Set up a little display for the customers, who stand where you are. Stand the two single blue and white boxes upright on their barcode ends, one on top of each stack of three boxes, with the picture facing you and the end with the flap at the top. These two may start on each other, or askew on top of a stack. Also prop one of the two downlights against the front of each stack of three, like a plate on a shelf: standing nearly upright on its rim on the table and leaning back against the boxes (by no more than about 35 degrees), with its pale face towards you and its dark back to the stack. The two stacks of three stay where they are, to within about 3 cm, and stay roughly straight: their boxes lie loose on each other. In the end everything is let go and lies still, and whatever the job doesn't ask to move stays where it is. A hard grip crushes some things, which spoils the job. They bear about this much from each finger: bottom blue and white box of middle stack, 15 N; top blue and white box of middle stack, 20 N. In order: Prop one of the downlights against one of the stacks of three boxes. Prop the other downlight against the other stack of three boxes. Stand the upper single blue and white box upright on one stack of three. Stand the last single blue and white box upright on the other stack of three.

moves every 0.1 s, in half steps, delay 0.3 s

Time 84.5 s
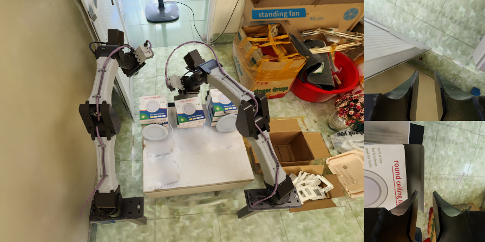C560 R505701407449584520479465591022 L445681424536576555546536419023

R496528502 L502492504
R496520502 L502494504
R496518502 L502494504
R494514499 L502494504
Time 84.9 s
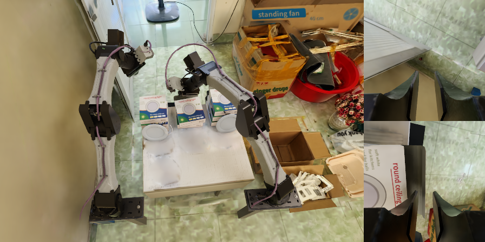C560 R505704407449584521479465591022 L445681424536575555546536419023

R496516500 L502494502
R496514500 L500494502
R496514500 L502494502
R496514498 L502494502
R496514500 L502494502
R496514500 L500494502
R496514500 L500494502
R496514498 L502494502
R496514500 L502494502
R496514500 L502494502
R496514500 L500494502
R496514498 L500494502
R494514497 L502494502
R496514498 L502494502
R498510500 L502494502
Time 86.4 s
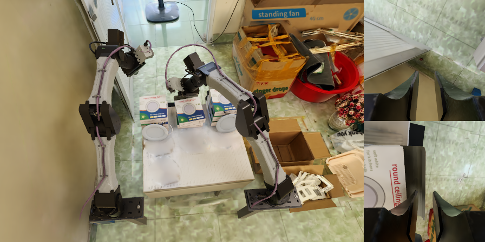C560 R505705408449584521480465591022 L445681424536575555546537419023

R500510500 L500494502
R498512500 L502494502
R498510498 L500494502
R498510498 L500494502
R498510498 L500494502
R498510498 L502494502
R498510498 L502494502
R498512498 L500494502
R498510498 L500494502
R500504500 L500494502
